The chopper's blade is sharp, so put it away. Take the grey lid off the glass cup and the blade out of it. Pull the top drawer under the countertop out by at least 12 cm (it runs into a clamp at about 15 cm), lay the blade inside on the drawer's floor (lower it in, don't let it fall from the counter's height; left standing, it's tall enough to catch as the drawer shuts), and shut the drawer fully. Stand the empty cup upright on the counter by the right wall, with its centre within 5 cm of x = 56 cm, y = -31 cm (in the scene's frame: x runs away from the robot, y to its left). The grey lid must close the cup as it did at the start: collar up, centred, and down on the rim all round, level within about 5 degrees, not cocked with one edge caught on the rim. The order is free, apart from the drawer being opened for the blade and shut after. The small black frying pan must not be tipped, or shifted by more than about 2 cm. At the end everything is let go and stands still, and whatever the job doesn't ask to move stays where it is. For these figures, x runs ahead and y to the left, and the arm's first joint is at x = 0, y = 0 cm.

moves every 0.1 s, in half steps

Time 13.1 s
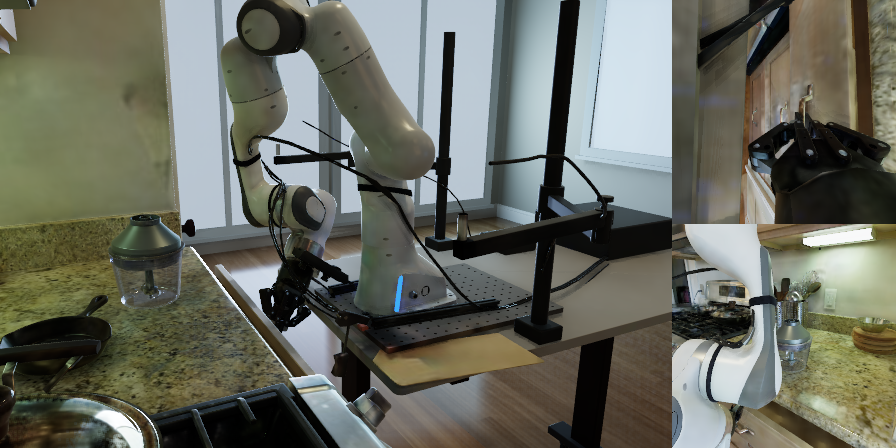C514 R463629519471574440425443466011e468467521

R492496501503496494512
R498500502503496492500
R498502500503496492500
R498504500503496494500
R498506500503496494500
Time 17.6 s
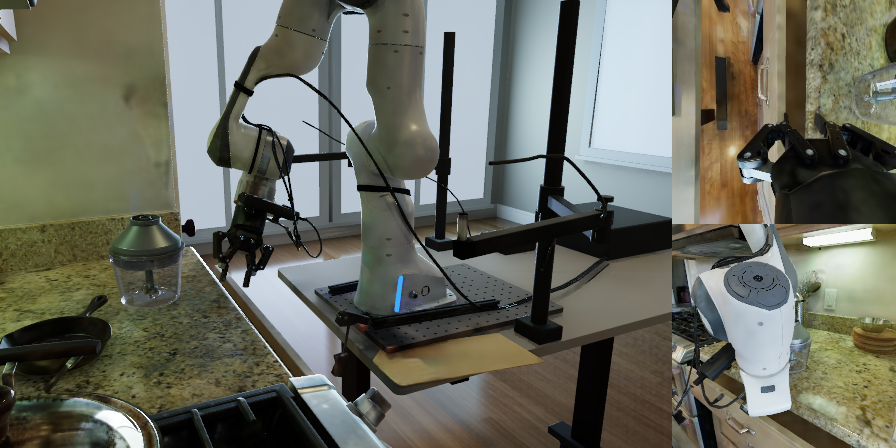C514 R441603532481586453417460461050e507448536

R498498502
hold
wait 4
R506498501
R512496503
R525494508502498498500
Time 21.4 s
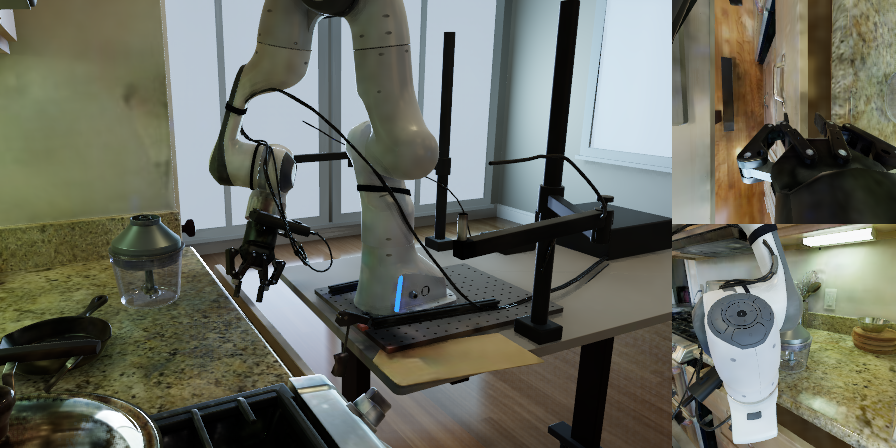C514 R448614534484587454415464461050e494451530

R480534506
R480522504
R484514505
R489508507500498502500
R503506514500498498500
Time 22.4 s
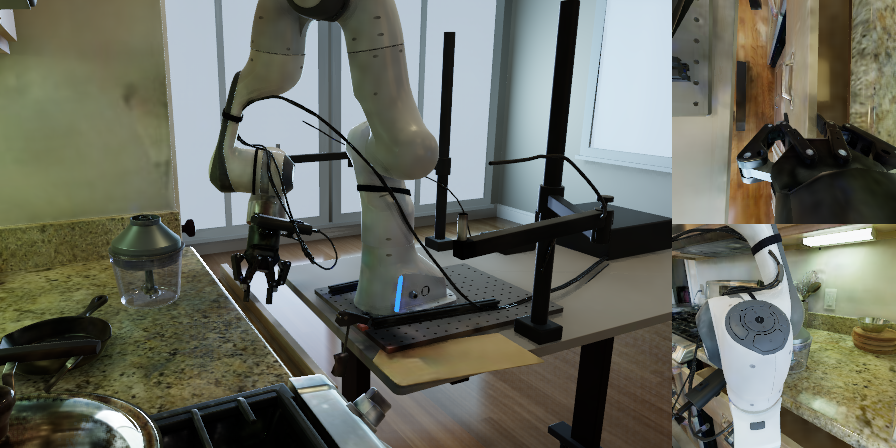C514 R454616538495589456413474457051e491453529

R576500561512502479500
R570500560512502481500
R553500549511502487500
R536500539509502491500
R520500526506502495500
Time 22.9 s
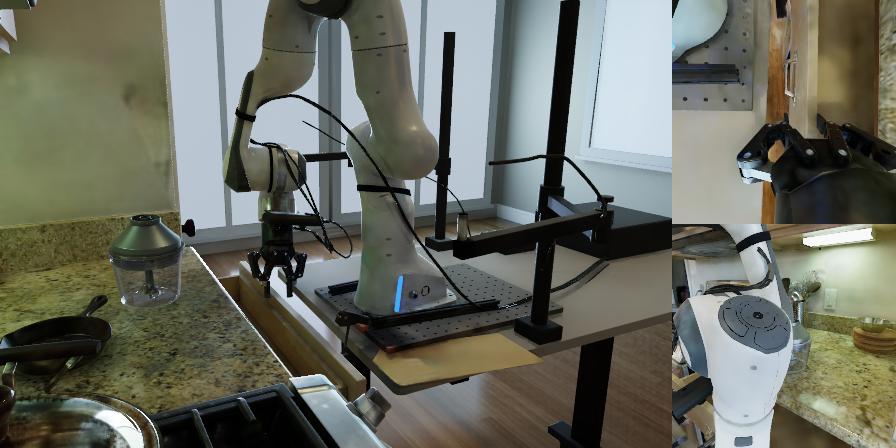C514 R464616545504591459411485457050e494451532

R510500517
R505500516
R503502514
R503502514
R503502514
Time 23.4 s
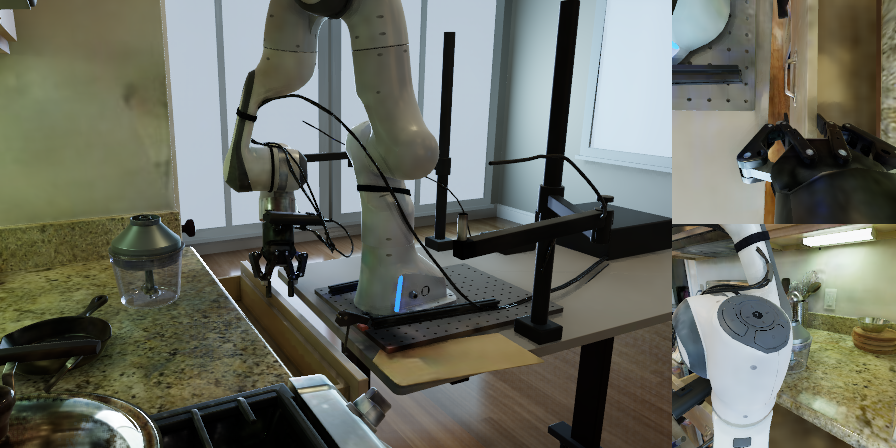C514 R465616545505591460411485457050e495451532

R503502514
R503502514
R503502512
R503502508
R502502504
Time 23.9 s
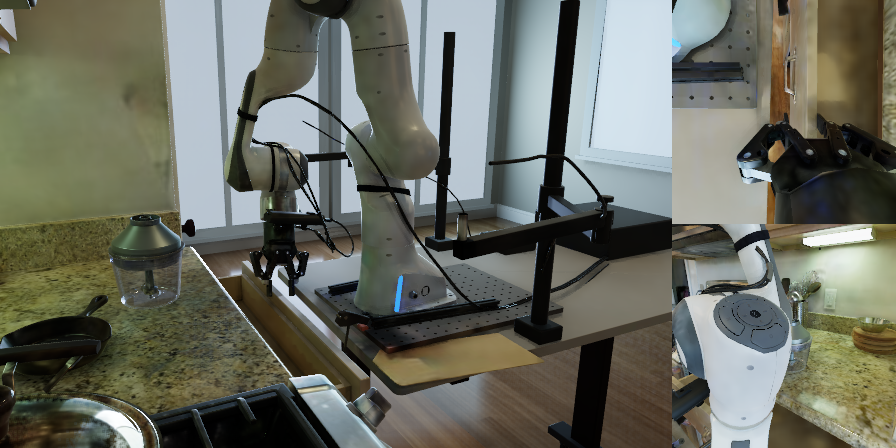C514 R465616547504592461411486458050e495451532

hold
hold
R498492500
R494482499
R479456492
R464430479
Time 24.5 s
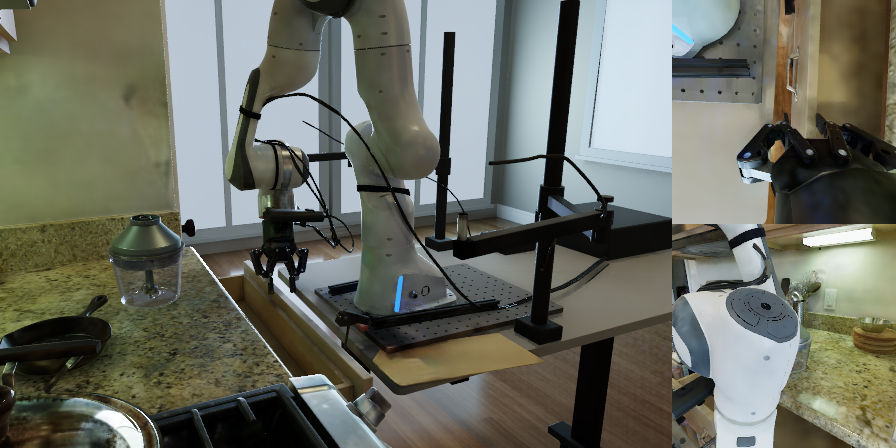C514 R466614549509593464412491454050e500450534

R448402457501496510500
R436382432502492520500
R424362413507482530500
R423348403511474535500
R431340400517466533500
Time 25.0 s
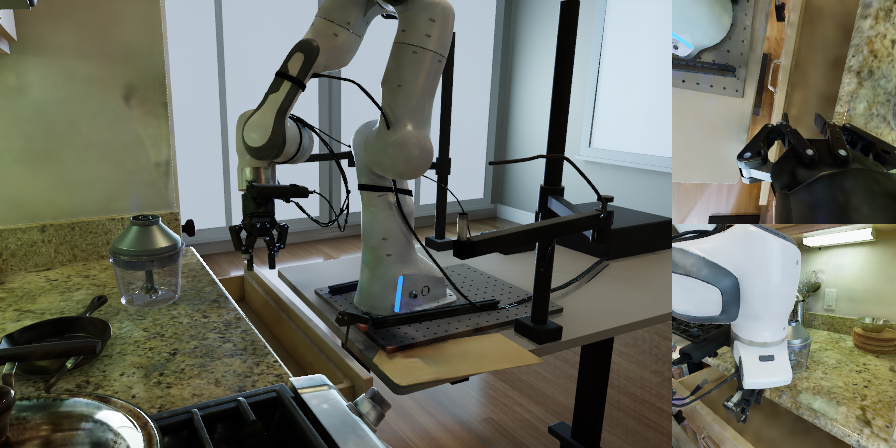C514 R453595540504596473421486441050e530448544

R441340405521462530500
R448346410525460528500
R452352416526458524500
R447362421526454522500
R434368420528448518500
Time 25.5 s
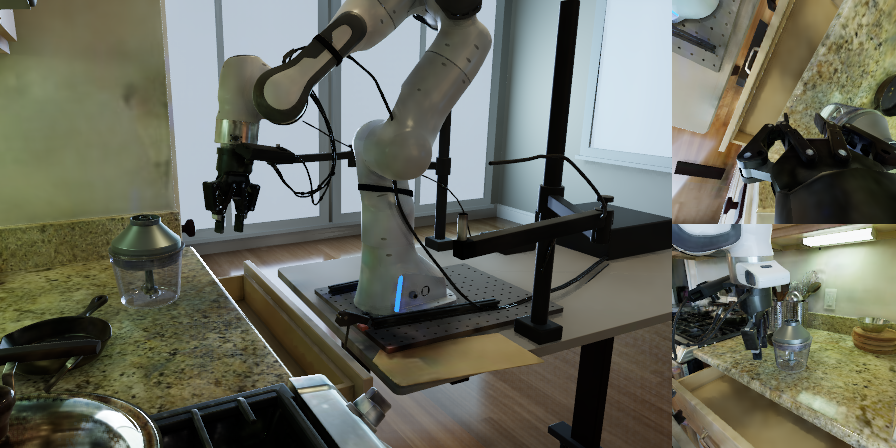C514 R440569524488598487445483419050e552453543

R418384417527442514532
R406400416527436510532
R400424421527434506530
R397446429526434500521
R402468439524440496512
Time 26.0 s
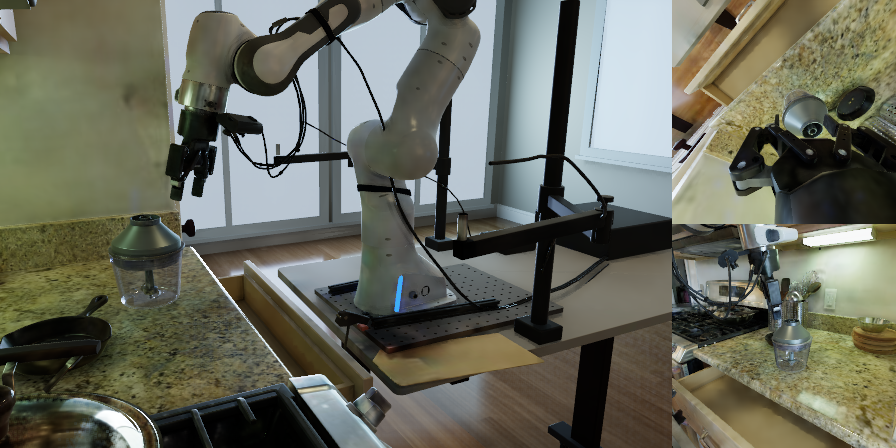C514 R422552510478597494481490402081e545451543

R407482444521446492500
R421492453517454492500
R434496460515462491500
R453500470511472491500
R468500477507478491500
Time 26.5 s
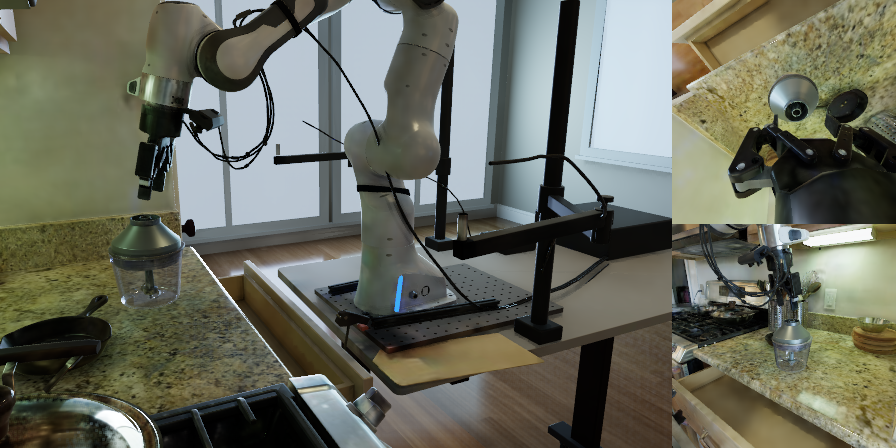C514 R408550503479598498504499400082e530447537

R484500481505486491500
R497498484503490492500
R505498486503492492500
R507498485501494492500
R509498485501494492500
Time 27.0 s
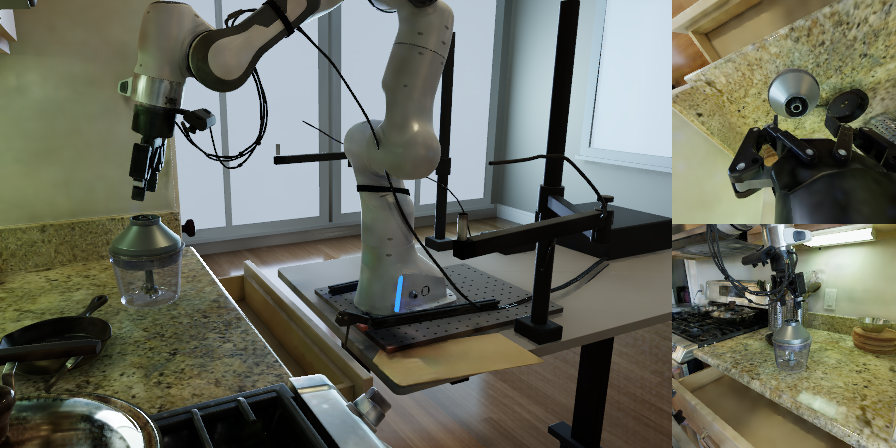C514 R406550503479598498508500400082e527447536

R509498485501496492500
R509498487501496492500
R505500489
R503500492
R501502494
